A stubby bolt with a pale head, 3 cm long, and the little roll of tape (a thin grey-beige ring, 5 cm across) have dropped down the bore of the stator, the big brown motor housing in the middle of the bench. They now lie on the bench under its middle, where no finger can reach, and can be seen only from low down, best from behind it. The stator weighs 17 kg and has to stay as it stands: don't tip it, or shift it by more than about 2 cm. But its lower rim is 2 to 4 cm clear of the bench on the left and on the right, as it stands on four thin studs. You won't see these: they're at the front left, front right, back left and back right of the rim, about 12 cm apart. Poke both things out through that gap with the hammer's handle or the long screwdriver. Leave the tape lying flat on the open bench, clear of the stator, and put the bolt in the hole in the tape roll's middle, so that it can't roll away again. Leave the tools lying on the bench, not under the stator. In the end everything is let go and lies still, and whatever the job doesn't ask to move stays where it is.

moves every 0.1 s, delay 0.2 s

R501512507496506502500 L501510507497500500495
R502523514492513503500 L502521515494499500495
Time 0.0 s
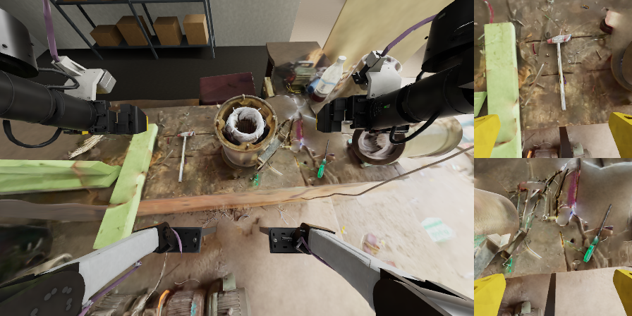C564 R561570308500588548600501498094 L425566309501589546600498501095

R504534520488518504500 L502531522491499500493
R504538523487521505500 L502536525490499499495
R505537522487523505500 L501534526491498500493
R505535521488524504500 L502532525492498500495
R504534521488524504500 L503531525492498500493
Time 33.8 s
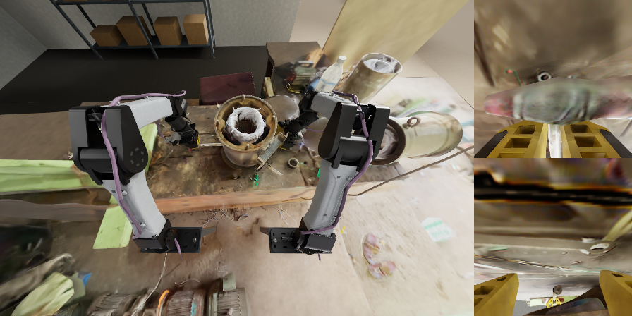C564 R543642345446584493509497400071 L447639340522597498493504600011

L510500499
L511500500
L509500500
L507500499
L506500500
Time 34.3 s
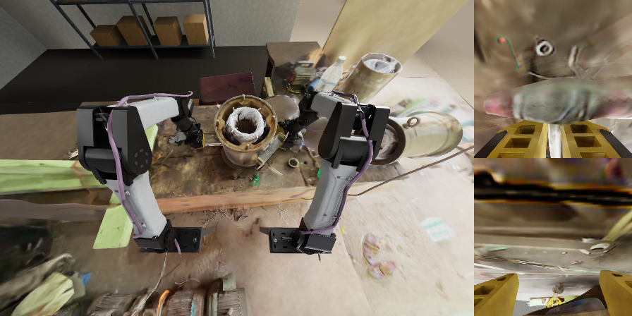C564 R543642345446584493509497400071 L453639340522598497493504600011

L507500500
L508500500
L508500499
L505500500
hold
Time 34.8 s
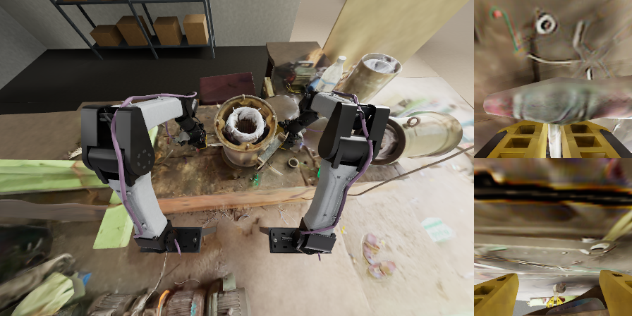C564 R543642345446584493509497400071 L456639340522598497493504600011

hold
hold
hold
L491500493497498500490
L483499486494497500490
L478499479491497499490
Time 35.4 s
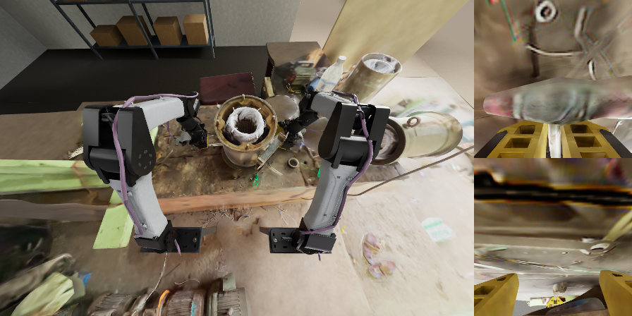C564 R543642345446584493509497400071 L457639340522598498492504600011

L473498476490497499490
L476496477491498500490
L490495483494500500490
L501495489496502501490
L506495493498502501490
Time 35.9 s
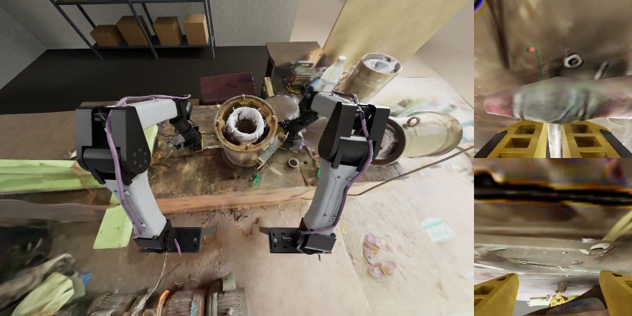C564 R543642345446584493509497400071 L451640336524597492487511598011

L506494493
L507494494
L507495496
L507495497
L508495499
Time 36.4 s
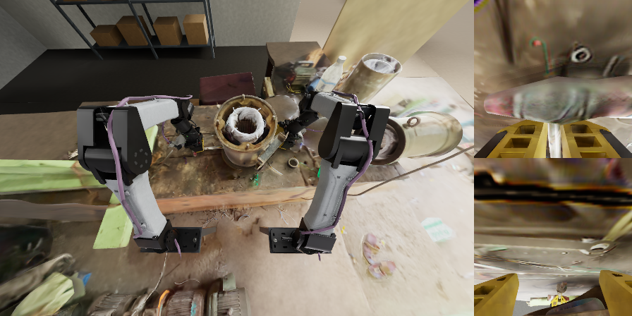C564 R543642345447584493509497400071 L453641335524597491488512599011

L506495499
L504495500
L501495499
L500496499
L500496499
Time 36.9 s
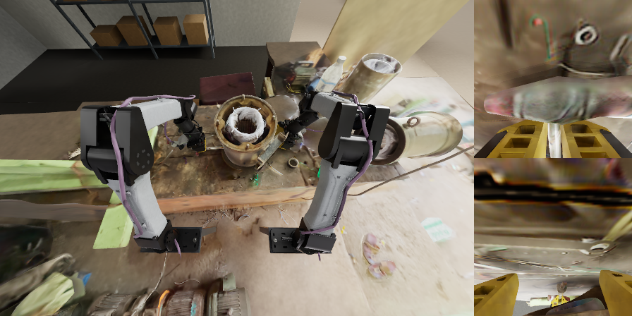C564 R543642345447584493509497400071 L455640335523597491488512599011

L500496499
L500496499
L500497498
L500499498
hold
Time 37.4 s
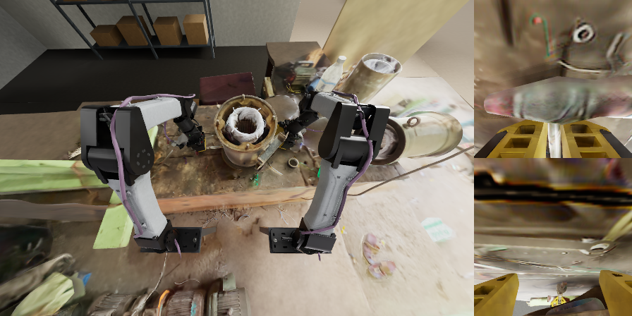C564 R543642345447584493509497400071 L455639336523597490488513598011

hold
hold
hold
R495500499500499500490 L506500501501500501490
R491501498500498500490 L511500502
R487501497500497500489 L517500503
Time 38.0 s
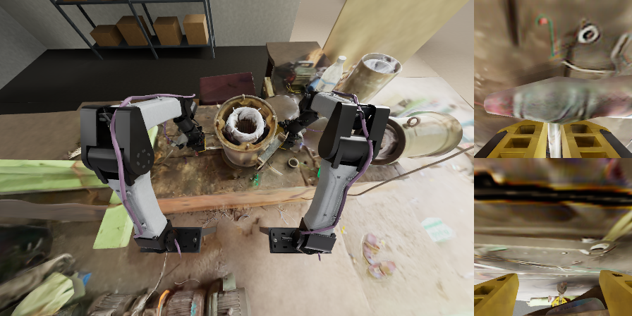C564 R543642345447584493509497400066 L455639335523597489488514598011

R483501497501496500494 L518500504
R482500498501495499491 L518500505
R482499499502495499493 L517500505
R483498500502495499490 L517500505
R484498499502496499494 L518500505
